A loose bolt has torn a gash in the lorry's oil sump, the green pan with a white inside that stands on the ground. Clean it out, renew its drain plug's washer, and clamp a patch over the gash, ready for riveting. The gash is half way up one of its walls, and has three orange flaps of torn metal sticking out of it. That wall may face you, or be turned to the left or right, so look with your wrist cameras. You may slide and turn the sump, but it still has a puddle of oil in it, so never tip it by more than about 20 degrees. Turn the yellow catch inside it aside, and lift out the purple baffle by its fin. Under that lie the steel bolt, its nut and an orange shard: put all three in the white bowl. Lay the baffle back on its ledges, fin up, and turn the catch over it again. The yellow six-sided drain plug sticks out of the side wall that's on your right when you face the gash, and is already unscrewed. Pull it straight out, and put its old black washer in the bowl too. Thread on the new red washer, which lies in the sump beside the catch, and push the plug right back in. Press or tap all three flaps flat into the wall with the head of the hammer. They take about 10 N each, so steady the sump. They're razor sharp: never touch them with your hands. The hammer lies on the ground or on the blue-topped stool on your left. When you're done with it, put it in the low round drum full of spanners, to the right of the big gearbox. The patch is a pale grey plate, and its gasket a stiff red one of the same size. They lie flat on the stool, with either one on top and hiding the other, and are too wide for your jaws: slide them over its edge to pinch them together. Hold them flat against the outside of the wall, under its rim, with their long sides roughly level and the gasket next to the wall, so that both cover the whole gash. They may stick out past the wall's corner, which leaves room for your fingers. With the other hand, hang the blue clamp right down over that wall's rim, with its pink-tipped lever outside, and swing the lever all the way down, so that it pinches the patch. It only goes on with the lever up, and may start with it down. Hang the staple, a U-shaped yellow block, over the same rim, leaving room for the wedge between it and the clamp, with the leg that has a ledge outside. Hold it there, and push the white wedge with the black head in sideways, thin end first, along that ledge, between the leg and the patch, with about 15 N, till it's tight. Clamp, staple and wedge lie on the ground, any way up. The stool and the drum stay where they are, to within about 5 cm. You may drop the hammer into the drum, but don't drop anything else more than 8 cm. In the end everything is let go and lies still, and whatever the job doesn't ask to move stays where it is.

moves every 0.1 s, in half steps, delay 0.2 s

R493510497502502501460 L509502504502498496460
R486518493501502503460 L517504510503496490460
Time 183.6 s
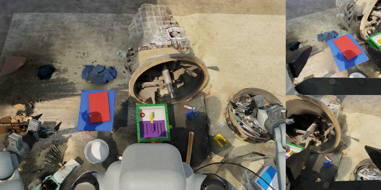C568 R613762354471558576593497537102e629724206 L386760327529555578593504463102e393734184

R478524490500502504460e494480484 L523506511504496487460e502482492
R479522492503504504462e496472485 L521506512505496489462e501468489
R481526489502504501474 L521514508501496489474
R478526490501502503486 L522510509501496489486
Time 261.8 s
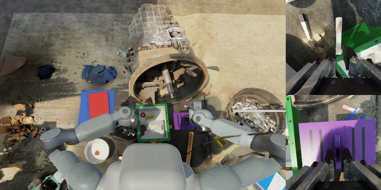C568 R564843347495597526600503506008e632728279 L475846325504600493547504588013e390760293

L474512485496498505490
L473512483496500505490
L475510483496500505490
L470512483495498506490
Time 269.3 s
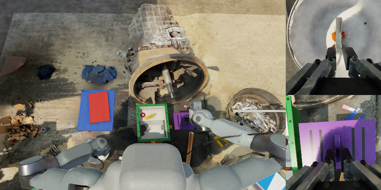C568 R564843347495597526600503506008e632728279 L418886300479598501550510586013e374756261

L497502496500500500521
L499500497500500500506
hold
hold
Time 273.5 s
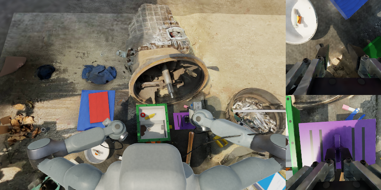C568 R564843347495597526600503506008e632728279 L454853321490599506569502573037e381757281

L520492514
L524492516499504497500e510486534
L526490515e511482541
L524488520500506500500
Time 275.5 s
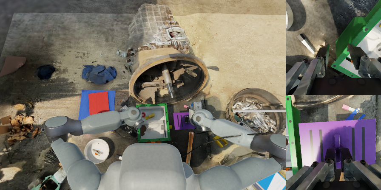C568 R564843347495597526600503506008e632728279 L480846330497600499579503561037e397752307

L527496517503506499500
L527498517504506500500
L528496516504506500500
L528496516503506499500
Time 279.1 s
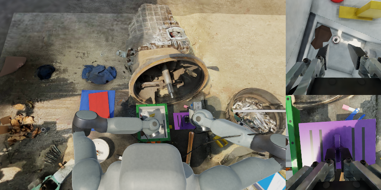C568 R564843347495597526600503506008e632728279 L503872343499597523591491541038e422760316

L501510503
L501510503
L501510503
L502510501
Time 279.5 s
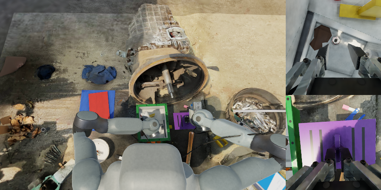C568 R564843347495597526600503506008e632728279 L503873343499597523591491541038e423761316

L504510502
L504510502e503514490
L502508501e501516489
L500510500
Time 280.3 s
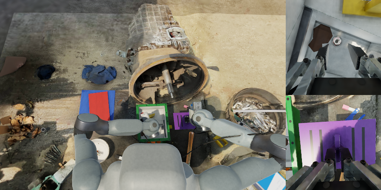C568 R564843347495597526600503506008e632728279 L503877343499597523591491541037e423764314

hold
L504500502
L503498504
L503498504
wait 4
L501508503
L501516503
L498522499
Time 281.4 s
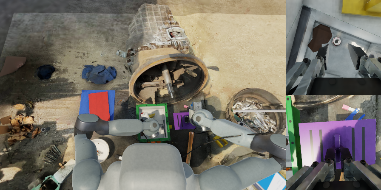C568 R564843347495597526600503506008e632728279 L503878343499597524591491541038e424765313

L497522496
L495520496
L495518496
L497516496
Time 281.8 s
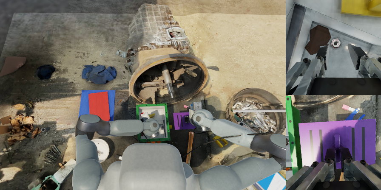C568 R564843347495597526600503506008e632728279 L503882344499597524591491541038e425766313

L497514496e502516486
L497512496e501516485
L496514494
L495512497
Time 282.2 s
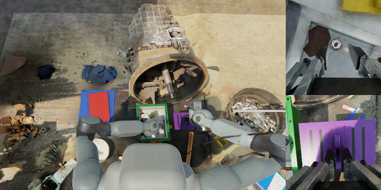C568 R564843347495597526600503506008e632728279 L503884344499597524591491540038e426768311

L499512497
L499512497
L495514496
L494516495
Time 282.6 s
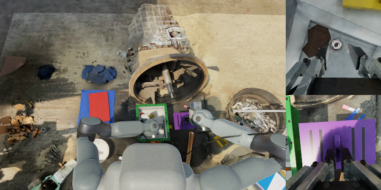C568 R564843347495597526600503506008e632728279 L504886344500597524591490540038e426769310

L491516496
L491514496
L491514496e500514487
L491512496e498514486
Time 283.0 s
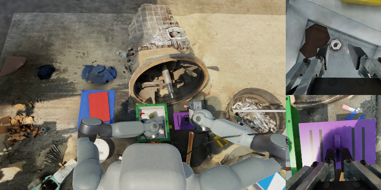C568 R564843347495597526600503506008e632728279 L504887344500597524591490540038e427770310

L492508494
L492504498
L492502498
L492502498
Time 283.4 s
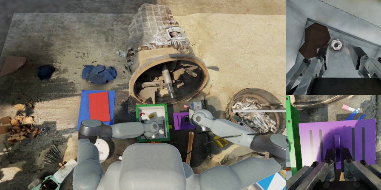C568 R564843347495597526600503506008e632728279 L504888344500597524591490540038e427771308

L492502498
L492502498
L492502498
L494502499
L494504499499498502462
L494504499499498502462
L494502499499498502475
L494502499500500500494
L494502499
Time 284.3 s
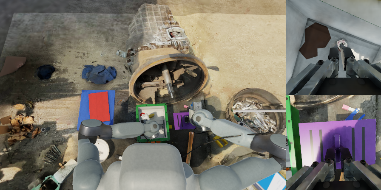C568 R564843347495597526600503506008e632728279 L504888344500597523591491541000e427771308

L494504499
L492504498
L492504498
L492504498
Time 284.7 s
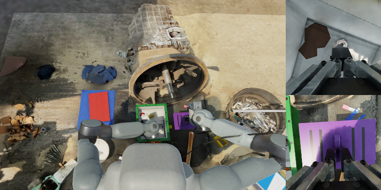C568 R564843347495597526600503506008e632728279 L504888344500597523591490540000e425770309

L492504498
L492504498
L494456499
L496408498
L505380509
L522374504e473472514
L522376500e477474511
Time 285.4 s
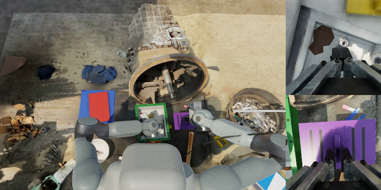C568 R564843347495597526600503506008e632728279 L501875344497597523591493542000e422767311

L518378500
L488392488504506497500
L458408476505512498500
L460450472503512499500
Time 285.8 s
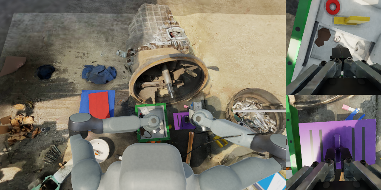C568 R564843347495597526600503506008e632728279 L499850342498597524591492540000e414759313

L481478480503510499500e472464508
L484494483502508501500e483464512
L479494488502506501500
L478496485503506499500
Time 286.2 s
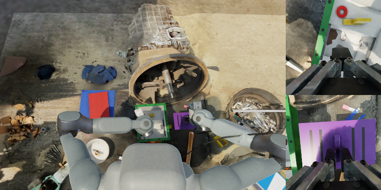C568 R564843347495597526600503506008e632728279 L492845338499597525594492534000e405752313

L480496486503506499500
L481496484500506500500e480472504
L482496487500506500500e484468506
L478496490
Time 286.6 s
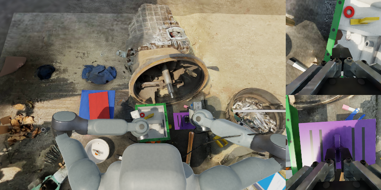C568 R564843347495597526600503506008e632728279 L488845336500597526594492532000e401749312

L478500485
L480500486501504498500
L480500486
L479500483e482480496
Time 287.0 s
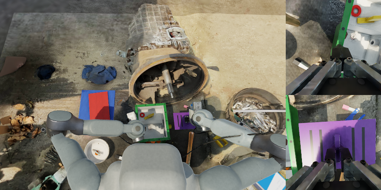C568 R564843347495597526600503506008e632728279 L482845334500596526595492530000e396745311

L479502483498504499500e484478497
L477500487
L479500488
L482500487
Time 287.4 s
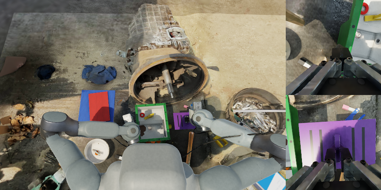C568 R564843347495597526600503506008e632728279 L477846331500597526595492529000e392742309

L480502486498502499500
L479504483
L480504486498500499500
L481504484496500498500
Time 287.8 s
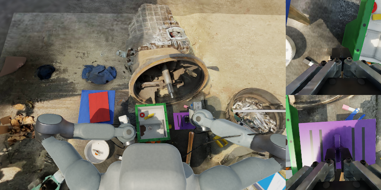C568 R564843347495597526600503506008e632728279 L471847329500597525595493529000e387740305

L479504483
L479506483
L482506482496500500500
L481506484
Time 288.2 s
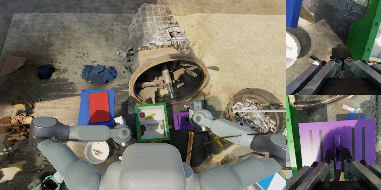C568 R564843347495597526600503506008e632728279 L466848327500597524595493529000e384739301

L480506486496498498500
L478506485
L479506483496498498500
L481508484
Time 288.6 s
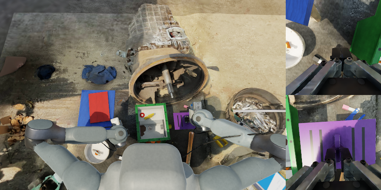C568 R564843347495597526600503506008e632728279 L461849324500598521595494531000e380737298

L481508484496498498500
L479508483496498500500
L480506486496498500500e483500474
L481508484495498497500e483502472
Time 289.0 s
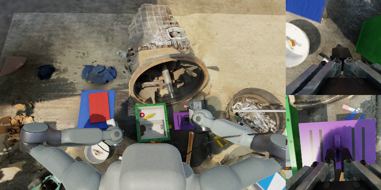C568 R564843347495597526600503506008e632728279 L456851322499598519594494533000e377736293

L479508488
L478508490496498498500
L477508487496498500500
L477508487496496500500
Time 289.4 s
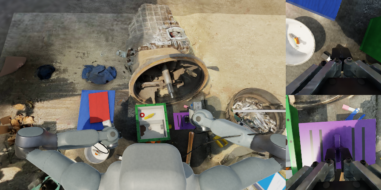C568 R564843347495597526600503506008e632728279 L450852319500599516594495535000e373734288

L478508485496496498500
L478510485496496498500
L478510485496498500500
L480508486494498499500
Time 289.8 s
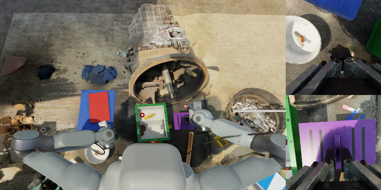C568 R564843347495597526600503506008e632728279 L445854317499599514592495538000e371733285

L477508487495496497500
L477510489e488498474
L477510487496496500500e490500475
L479508488496496500500
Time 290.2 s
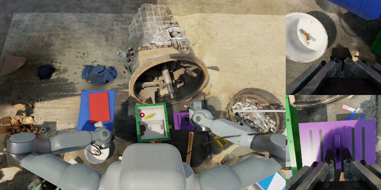C568 R564843347495597526600503506008e632728279 L440856314499599510592496540000e369731281

L479508492496496498500
L479510488
L477508487496498498500
L478510485496496500500
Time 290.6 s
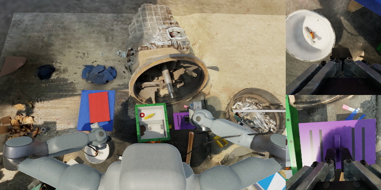C568 R564843347495597526600503506008e632728279 L435857312500600508591497542000e367730277

L478512490496496500500
L481514489496498498500
L477514487496496498500
L478514485
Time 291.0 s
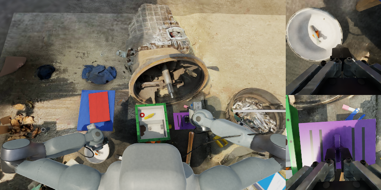C568 R564843347495597526600503506008e632728279 L430860310500600506590498544000e366729274

L479514488496496500500
L479514488496496500500
L480512490496498498500
L487518489
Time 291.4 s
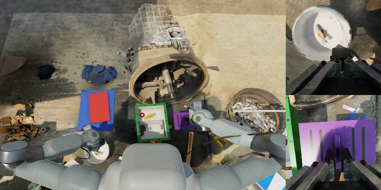C568 R564843347495597526600503506008e632728279 L425863308500600503588499547000e365728272

L492526494
L496530494498498499500
L495530496e504520500
L495528496e505522498
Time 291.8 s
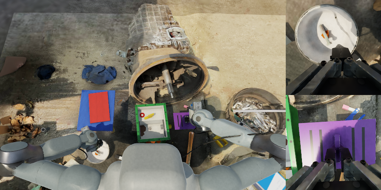C568 R564843347495597526600503506008e632728279 L422867306500600502588499548000e365729272

L497528496498500499500
L497528496
L499526497
L499524497
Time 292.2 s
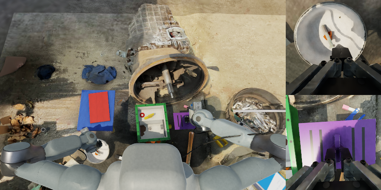C568 R564843347495597526600503506008e632728279 L421872306500600501587500549000e366732272

L503522499
L504522500
L505520498
L505518498
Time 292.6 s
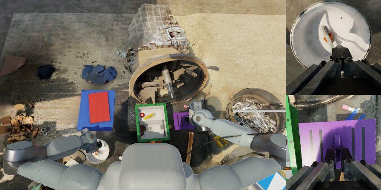C568 R564843347495597526600503506008e632728279 L420877305500600501587500549000e367734274

L506516501
L506514501
L506514501
L505512498
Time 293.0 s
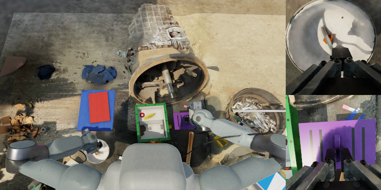C568 R564843347495597526600503506008e632728279 L420880305500600501587500549000e368736275

L505512498
L506510501
L506510501
L507510499e503514495
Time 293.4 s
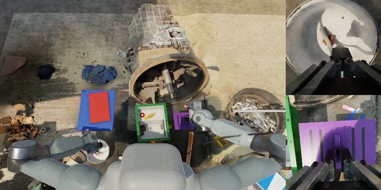C568 R564843347495597526600503506008e632728279 L420882305500600500587500549000e369738275

L505512498e503514495
L507512499
L507510503
L508510502
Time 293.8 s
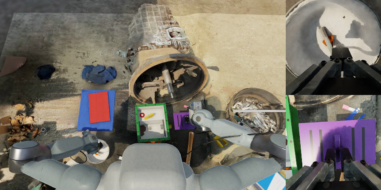C568 R564843347495597526600503506008e632728279 L420884305499600500587500549000e369739275

L506510501
L506508501
L506504501
L508502502
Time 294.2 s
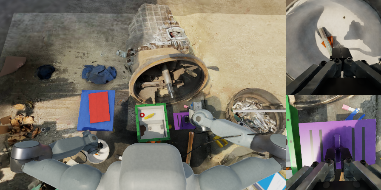C568 R564843347495597526600503506008e632728279 L420886305500600500587500549000e370740276

L509500500
L509500500
L506500501
L504500500
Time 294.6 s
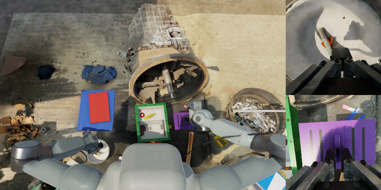C568 R564843347495597526600503506008e632728279 L420886305500600501587500549000e370741276

hold
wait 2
L500456500498498499540
L500412500498498499540
L511392514503502499531
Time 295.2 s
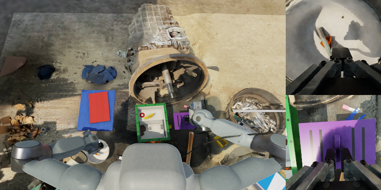C568 R564843347495597526600503506008e632728279 L420881304500600499587501549018e368737274

L524392514504504500512
L550408526509508500500e490484480
L570424538511514501500e502510501
L562454528508512502500
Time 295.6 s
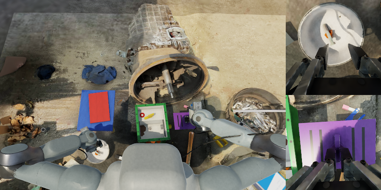C568 R564843347495597526600503506008e632728279 L423863307498600502589501546039e365731270

L542478518504506500500
L526486515504504500500
L524486518504504500500
L525486517504504502500
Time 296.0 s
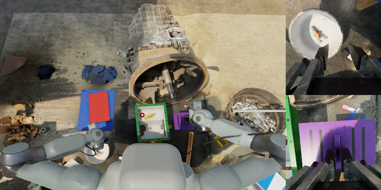C568 R564843347495597526600503506008e632728279 L433857311498600506591500541039e366733272

L524486518504504502500
L525486517504506500500
L515488514
L518490513
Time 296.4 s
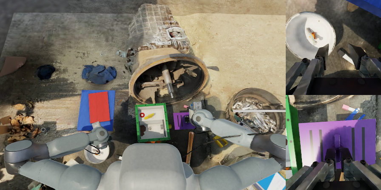C568 R564843347495597526600503506008e632728279 L438854313497600508593500537039e368735275

L522488515503502499500
L525488517
L523488518503504499500
L526486519
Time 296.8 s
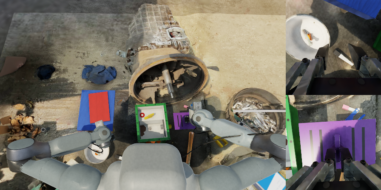C568 R564843347495597526600503506008e632728279 L442853315498600509593499536039e369737277

L525486517502504501500e509520509
L525488517e510520507
L518494509503502499500
L518492509
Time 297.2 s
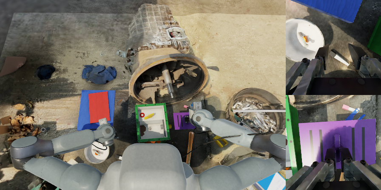C568 R564843347495597526600503506008e632728279 L447850318498599511594499533039e371739280

L522492510501502498500
L528490516
L524490518501500498500
L524490518501502498500
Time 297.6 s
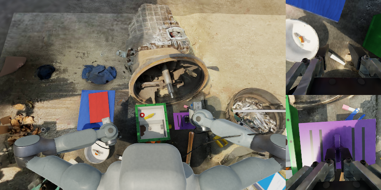C568 R564843347495597526600503506008e632728279 L452849320499599511595497531039e373742282

L521490517
L523490518501502498500
L515492514
L515492514501500498500
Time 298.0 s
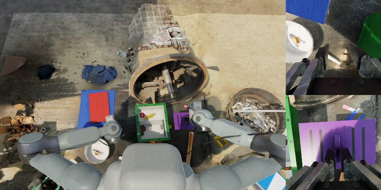C568 R564843347495597526600503506008e632728279 L457847322501599512595496530039e375744285

L521492512499500497500
L525490517499502497500
L523490518498502499500
L524490516498502499500
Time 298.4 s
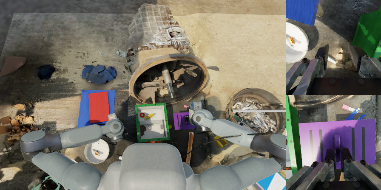C568 R564843347495597526600503506008e632728279 L462846324503599510596494529039e378745289

L525492517
L524492516499502497500
L515494514e509488522
L515494514498502499500e512488526
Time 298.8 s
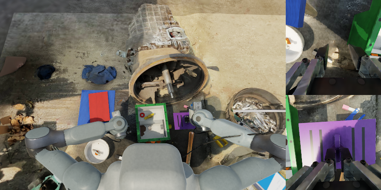C568 R564843347495597526600503506008e632728279 L467845326504600509596493527039e381746292

L521492512496504500500
L525492512496504498500
L524492516498502499500
L525494512496504498500
